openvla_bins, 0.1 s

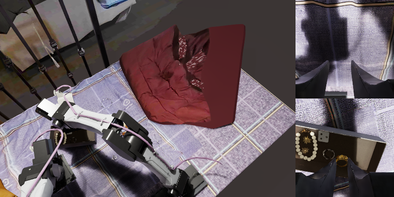R -314 123 944, -17 8 98, 95 -26 18, 18. L -299 306 801, -16 32 94, 80 -51 31, 36. Camera 958, 0 -52 -86

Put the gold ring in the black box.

128 130 131 129 128 127 41 128 128 128 128 128 128 109
